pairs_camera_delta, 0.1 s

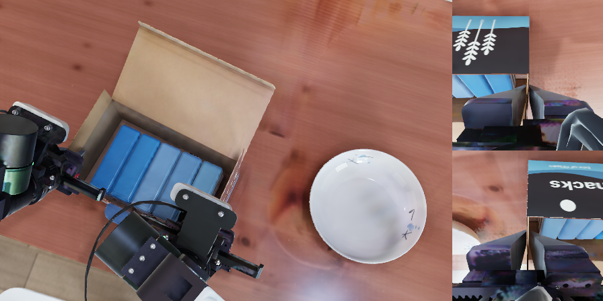R -18 102 683, 24 -26 94, -91 -39 12, 3. L -220 8 715, 24 -25 94, -90 -43 12, 3. Camera 768, 0 -29 -96

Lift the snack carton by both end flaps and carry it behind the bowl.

R: position x=+0 y=-2 z=-6 rotation rx=-0.1 ry=-0.2 rz=+0.1 grip=-3 | L: position x=+2 y=-1 z=-7 rotation rx=-0.4 ry=+1.0 rz=+0.2 grip=-3
